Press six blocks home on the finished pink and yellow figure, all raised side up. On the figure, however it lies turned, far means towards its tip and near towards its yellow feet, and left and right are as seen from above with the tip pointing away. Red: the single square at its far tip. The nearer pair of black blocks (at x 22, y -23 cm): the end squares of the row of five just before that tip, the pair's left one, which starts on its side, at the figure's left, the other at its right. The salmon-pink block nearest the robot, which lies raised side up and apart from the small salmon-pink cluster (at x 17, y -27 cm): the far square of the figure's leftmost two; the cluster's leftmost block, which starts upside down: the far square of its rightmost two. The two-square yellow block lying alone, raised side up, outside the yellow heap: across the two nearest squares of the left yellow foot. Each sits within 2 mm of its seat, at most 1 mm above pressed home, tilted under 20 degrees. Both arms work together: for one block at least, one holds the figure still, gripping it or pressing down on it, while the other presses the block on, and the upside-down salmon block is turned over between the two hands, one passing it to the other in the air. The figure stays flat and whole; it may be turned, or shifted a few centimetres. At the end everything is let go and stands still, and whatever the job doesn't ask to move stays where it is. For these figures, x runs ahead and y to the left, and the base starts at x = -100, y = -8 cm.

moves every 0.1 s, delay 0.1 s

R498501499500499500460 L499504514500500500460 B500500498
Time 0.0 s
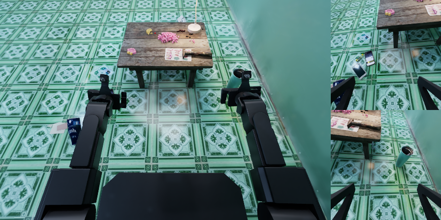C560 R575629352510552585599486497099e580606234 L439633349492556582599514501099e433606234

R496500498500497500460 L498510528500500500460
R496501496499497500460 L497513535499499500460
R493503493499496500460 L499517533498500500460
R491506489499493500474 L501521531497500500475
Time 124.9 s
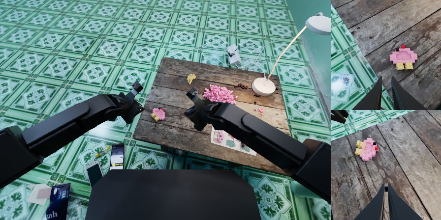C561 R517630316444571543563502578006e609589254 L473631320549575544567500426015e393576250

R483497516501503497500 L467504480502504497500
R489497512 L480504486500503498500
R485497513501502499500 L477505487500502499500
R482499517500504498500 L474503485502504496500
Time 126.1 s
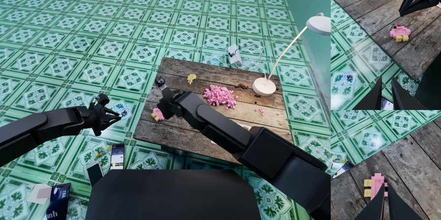C561 R493631326454576546572502569006e583597265 L455629309561566544558500419015e379562238

R498506506 L497507497
R501504505500500498500 L498506498
R502504504 L498504499
R502503503500499498500 L500502500
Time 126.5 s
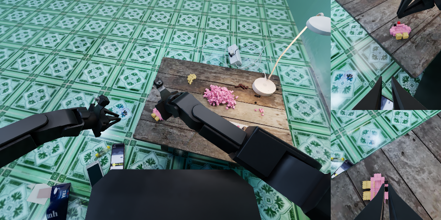C561 R493634326457578545573502568006e581597266 L454630309561566544558500419015e379562237

R503505501500498497500
R505506500499499497500
R507507501
R505504502
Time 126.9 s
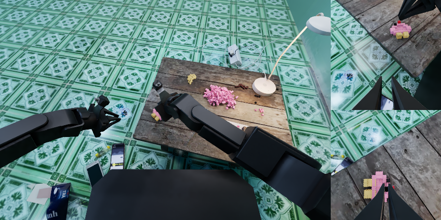C561 R493636325457579543572501569006e581597266 L454631309560567544559500419015e379562237

R504504501499499498500
R504505501
R506506501
R507507501
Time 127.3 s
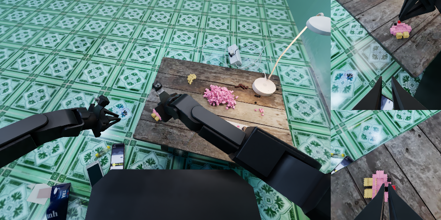C561 R493637324457580542571501570006e581597266 L454631309560567544559500419015e379562237

R508506501499500498500
R509507500499500497500
R508506500
R506505501
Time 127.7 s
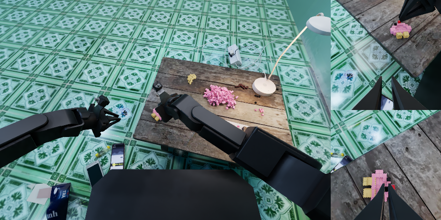C561 R493637324457580542571501570006e581597266 L454631309560567544559500419015e379562237

R506505501
R506505501
R506505501
R505503502
R503501502
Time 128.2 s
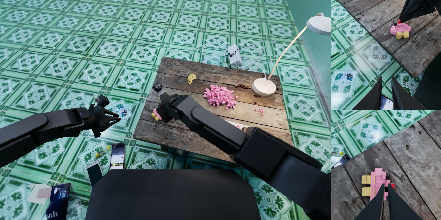C561 R494638324458581542571500570006e582597266 L454631309560567544559500419015e379562237

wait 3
R502502500
R503503499499500500500
R503504498498499499500
R502504498
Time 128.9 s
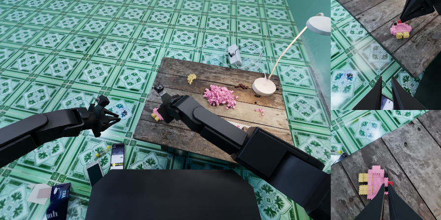C561 R495639324459582541571500571006e582597266 L454631309560567544559500419015e379562237

R502504499
R503504499
R501504498499500500500
R500503498
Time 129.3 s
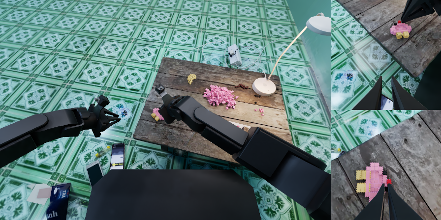C561 R496640324460582540571500571006e583597266 L454631309560567544559500419015e379562237

R499502497
R499502497499500500500
R500503497
R500503497
R500503497
R500503497
R500503497
R500503497
R500503497
R500503497
R500503497
R500503497
R500503497
R500503497
R500503497
R500502497
R500503497
R500502498
R500503498
R500502498
R500502498
R500502498
R500502498
R500502498
R499503497
R499502496499499499500
R499502495
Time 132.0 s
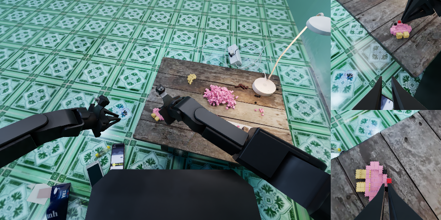C561 R496641323460582540571500571006e583597265 L454631309560567544559500419015e379562237

R498503495
R498502496
R499503496
R499504495
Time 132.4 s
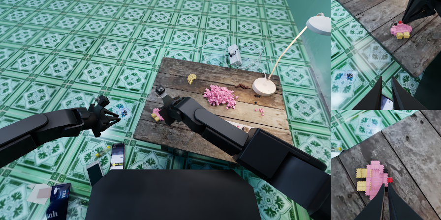C561 R496641323460583540571501571006e583597265 L454631309560567544559500419015e379562237

R500505495499499499500
R500506495
R501506495
R501506495
R501506495
R501506495
R501506495
R501506495
R501506495
R501506495
R501506495
R501506495
R501506495
R501506495
R501506495
R500505496
R500503497
R499504496
R499503496
R498504496
R497504496499499500500
R497504495
R497504495
R497505494
R498506494
R499507493
R499508493
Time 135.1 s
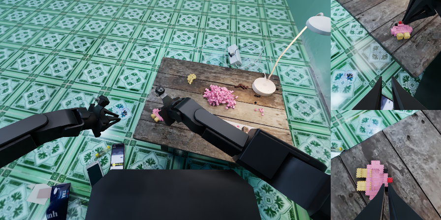C561 R496641322459582539571501571006e583597265 L454631309560567544559500419015e379562237

R500508493
R500508493498499498500
R500508493498499498500
R500508493
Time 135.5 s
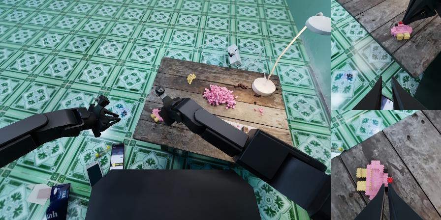C561 R496641322459582540571501571006e583597264 L454631309560567544559500419015e379562237

R500508494
R500508494
R500508494
R500508494
R500508494
R500508494
R500508494
R500508494
R500508494
R499505495
R499503497499499499500
R498501499
R498498501500500500500
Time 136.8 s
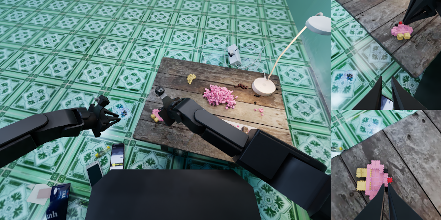C561 R496641322459582539570501571006e583597264 L454631309560567544559500419015e379562237

R497496503501500501500
R496494505
R496493505
R496492506502500502500
R495490506
R495490507
R495488508503500502500
R494487508503500502500
R494488508503500502500
R494488508503500502500
R495488508503500502500
R495488508503500502500
R495489508503500501500
R495489508503500501500
R496489509503500501500
R498491508
R497492506
R498493505
R498495505
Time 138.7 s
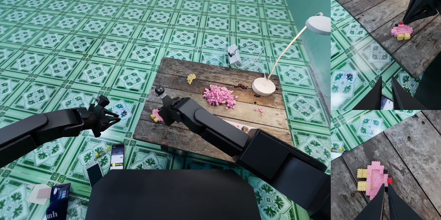C561 R495640322458582539570502571006e583597265 L454631309560567544559500419015e379562237

R498497503
hold
hold
hold
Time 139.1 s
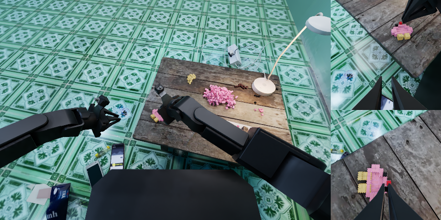C561 R495639323458581540570501571006e583597265 L454631309560567544559500419015e379562237

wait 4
R499496502501501501500
R497492504502503502500
R494489505503503502500
R493487504503503502500
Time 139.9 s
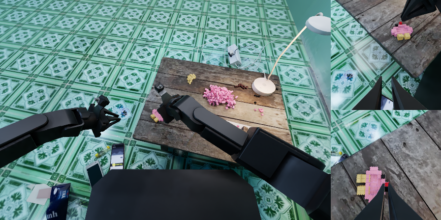C561 R494637324459580543572500569006e582597265 L454631309560567544559500419015e379562237

R497495500
R501502497499500500500
R505508495
R506510494497499499500
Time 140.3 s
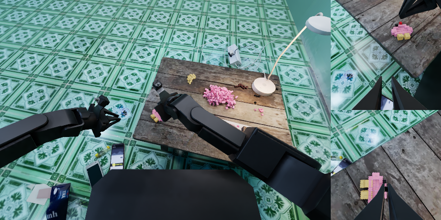C561 R493635325459579545573499568006e581597266 L454631309560567544559500419015e379562237

R506510494497500499500
R505509495
R505510494497500499500
R506511493497500499500
R506512493497500499500
R507513492497500498500
R508514492497500498500
R508513493497500499500
R508513494497500499500
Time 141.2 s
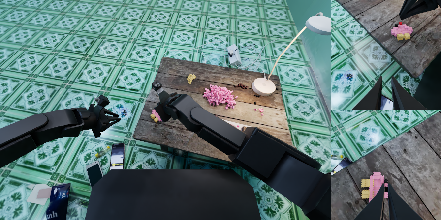C561 R492635324458579544572499569006e581597266 L454631309560567544559500419015e379562237

R509513493497501498500
R508513493496501498500
R508512494497501499500
R506511495
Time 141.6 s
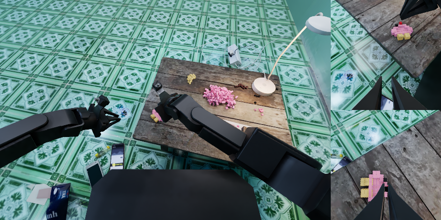C561 R493636324459580544572499569006e581597265 L454631309560567544559500419015e379562237

R504508495
R501503498
hold
hold
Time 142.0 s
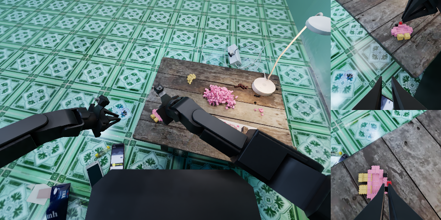C561 R495638323459581543573500569006e582598264 L454631309560567544559500419015e379562237

R501502499499499500500
R501504498
R503505499500500498500
R503505499
R502506497499499499500
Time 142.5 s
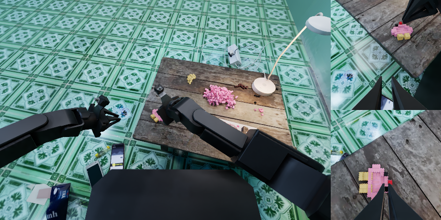C561 R495639322459581541572501569006e582598264 L454631309560567544559500419015e379562237

R502507496
R503507497
R501505496499500499500
R500504496
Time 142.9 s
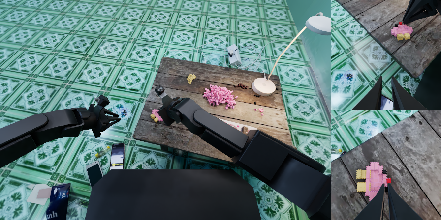C561 R496640322460582541572501569006e583598264 L454631309560567544559500419015e379562237

R500504497
R500504497499499499500
R500505497
R500503498
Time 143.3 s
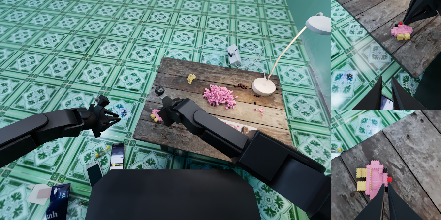C561 R496641321460582540572501569006e583598264 L454631309560567544559500419015e379562237

R500503498
R500503498
R500503498
R500503498
R500503499
R501503499
R501503499
R501503499
R501503499
R501503499
R501503500
R501503500
R501503500
R500503501
R500503501
R500503502
R500504501
R501505501499501499500
R501505500
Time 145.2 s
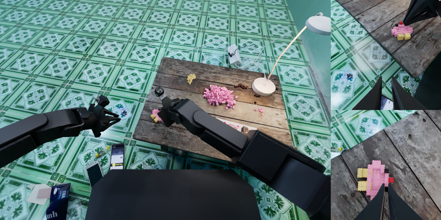C561 R496641321460582540571501570006e583598264 L454631309560567544559500419015e379562237

R501505499
R501505499
R502505499
R501505499
R502505499
R502505499
R501505499
R501505500
R501505499
R501505499
R501505499
R501505499
R501505499
R501505499
R501505499 L502500501500502499500
R501505499 L504499502500504499500
R501505499 L507498507501507500500
R501505500 L512497510502510499500
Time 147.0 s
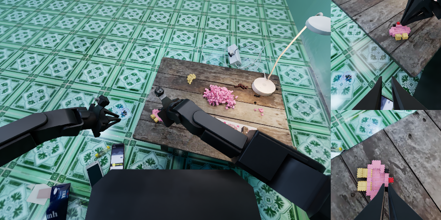C561 R496641321460582540571501570006e583598264 L454630308563567541555500416015e379562239

R501505499 L519498511502514498486
R501505499 L521500511501517499486
R501505499 L521500515502518499500
R501505499 L521500516502518499500
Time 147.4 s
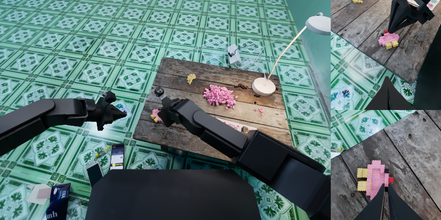C561 R496641321460582540571501570006e583598264 L462628311572564526533501406000e382563247

R501505500 L521503516501517499500
R501505499 L521504516502517499500
R501505499 L522504515501517499500
R501505499 L522504514501518499500
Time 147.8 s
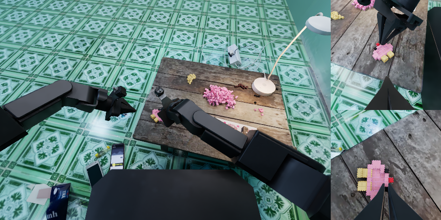C561 R496641321460582540571501570006e583598264 L471628315578562507506503400000e390565261

R501505499 L522504516502518499500
R501505499 L523503515501517499500
R501505499 L523503514501518499500
R501505499 L523503513501518500500
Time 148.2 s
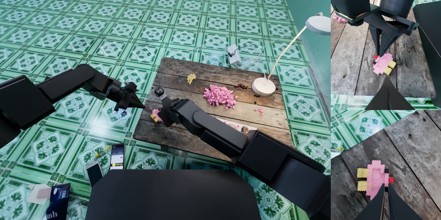C561 R496641321460582540571501570006e583598264 L479629320579560486478506403000e402563277

R501505499 L523503513501518500500
R501505499 L522504512501518500500
R501505500 L518508510501515501500
R501505499 L514510509501512501500
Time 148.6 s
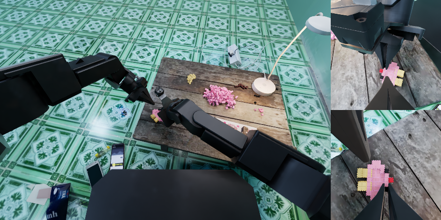C561 R496641321460582540571501570006e583598264 L488629324574558466453509412000e418558291

R501505499 L507512506500508502500
R501505499 L503513506501505502500
R501505499 L500510504
R501505500 L499508502
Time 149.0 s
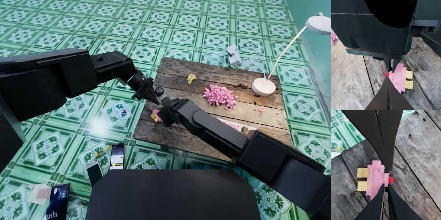C561 R496641321460582540571501570006e583598264 L492632326571558459444510418000e428555298

R501505499 L498507499500501500500
R501505499 L498508496500501498500
R501505499 L497509494500501498500
R501505499 L495511492500501498500
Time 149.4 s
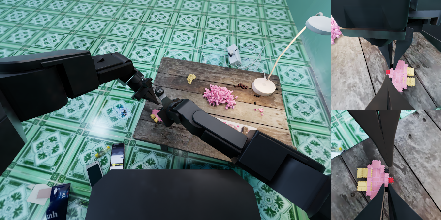C561 R496641321460582540571501570006e583598264 L491633327572557459444513418000e429556298

R501505499 L494510493
R501505499 L493508495
R501505499 L492507496500500500500
R501505499 L492507495500500499500
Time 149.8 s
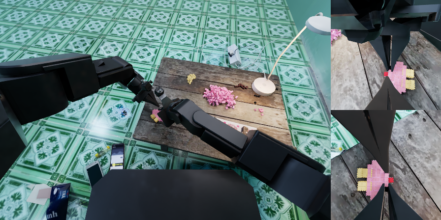C561 R496641321460582540571501570006e583598264 L492635325573555459443515419000e429558297

R501505499 L491509494
R501505499 L491508495499500500500
R501505499 L493507496
R501505499 L493507497
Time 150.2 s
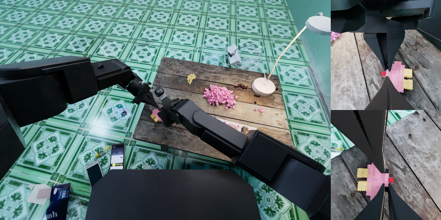C561 R496641321460582540571501570006e583598264 L491636324574553459443516419000e428558296

R501505499 L493506497
R501505499 L493505498
R501505499 L494505498
R501505499 L495504498
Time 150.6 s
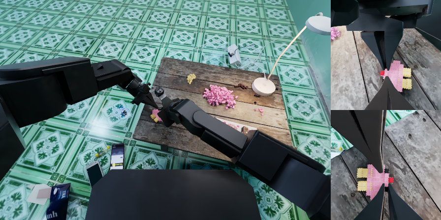C561 R496641321460582540571501570006e583598264 L490637324574553459443516419000e428559296

R501505499 L497503499
R501505499 L498501500
R501505499
R501505500
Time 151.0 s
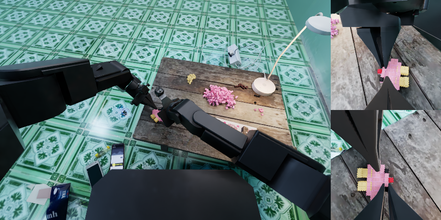C561 R496641321460582540571501570006e583598264 L489638324574554459443515419000e428559296

R501505499
R501505499
R501505499
R501505499
R501505500 L499502499500500498500
R501505499 L498503498
R501505499 L496506497500500499500
R501505499 L496506497
R501505499 L496506497500500499500
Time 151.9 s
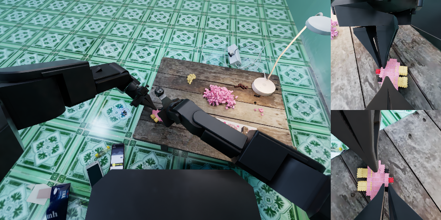C561 R496641321460582540571501570006e583598264 L489638323575552459444517419000e427560295

R501505500 L496505497500500498500
R501505499 L495506498
R501505499 L495506498500500499500
R501505500 L497505498
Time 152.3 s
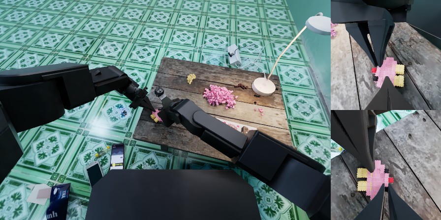C561 R496641321460582540571501570006e583598264 L488640322576550459444519419000e427561294

R502505500 L497505498
R501505499 L497504498
R501505499 L497505498
R501505500 L497505497499500501500
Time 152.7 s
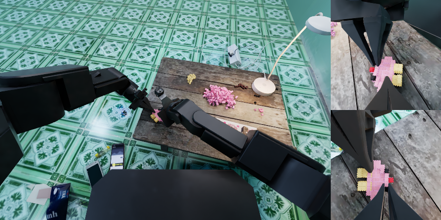C561 R496641321460582540571501570006e583598264 L487641321577549459444520420000e426562294

R501505500 L496506496
R501505499 L497507497
R502505499 L497506497
R502505499 L497506497
